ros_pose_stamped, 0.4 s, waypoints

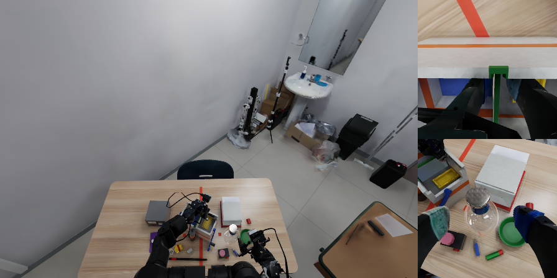R 207 -222 246, 79 32 -51, 38 -93 0, 64. L 380 -14 106, 20 -10 -97, -48 -88 -1, 16. Camera -86 -20 1222, 70 -3 -71, -3 -100 2
right_pose: {position: {x: 0.2071, y: -0.2221, z: 0.2463}, orientation: {x: -0.854, y: -0.167, z: -0.483, w: 0.094}}
right_gripper: {position: 0.0644}
left_pose: {position: {x: 0.3804, y: -0.0142, z: 0.1065}, orientation: {x: 0.963, y: -0.246, z: 0.112, w: 0.023}}
left_gripper: {position: 0.0156}

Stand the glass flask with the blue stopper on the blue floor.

right_pose: {position: {x: 0.2347, y: -0.2157, z: 0.1793}, orientation: {x: -0.817, y: -0.291, z: -0.468, w: 0.171}}
right_gripper: {position: 0.0643}
left_pose: {position: {x: 0.3521, y: 0.0197, z: 0.1649}, orientation: {x: 0.956, y: -0.241, z: 0.166, w: 0.035}}
left_gripper: {position: 0.0168}
